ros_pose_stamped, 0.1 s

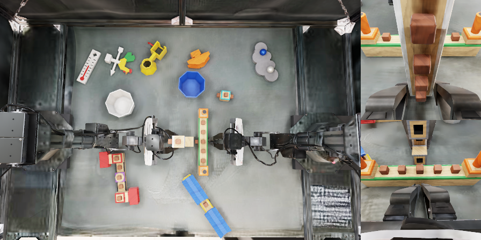R 2 -103 18, 0 82 -58, 100 -1 -1, 0. L 1 20 21, 0 -86 -50, -100 0 0, 31. Camera -8 10 864, 10 -1 -100, 1 -100 1
right_pose: {position: {x: 0.0015, y: -0.1027, z: 0.0176}, orientation: {x: -0.633, y: -0.623, z: -0.324, w: 0.325}}
right_gripper: {position: 0.0000}
left_pose: {position: {x: 0.0005, y: 0.0195, z: 0.0210}, orientation: {x: 0.612, y: -0.614, z: 0.352, w: 0.353}}
left_gripper: {position: 0.0309}

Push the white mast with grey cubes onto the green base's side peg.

right_pose: {position: {x: 0.0015, y: -0.1028, z: 0.0176}, orientation: {x: -0.633, y: -0.623, z: -0.324, w: 0.325}}
left_pose: {position: {x: 0.0002, y: 0.0167, z: 0.0169}, orientation: {x: 0.615, y: -0.608, z: 0.350, w: 0.360}}
left_gripper: {position: 0.0172}
